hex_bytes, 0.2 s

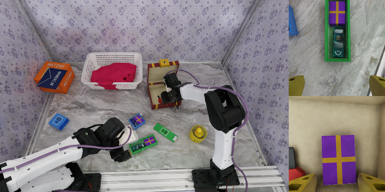R 162 821 561, -5 89 45, 98 -6 21, 46. L -70 749 249, 46 87 20, 40 0 -92, 73. Camera 848, 2 82 57, 100 -2 0

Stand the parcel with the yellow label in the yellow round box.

7FF8047FF800800800802800800800800800800382
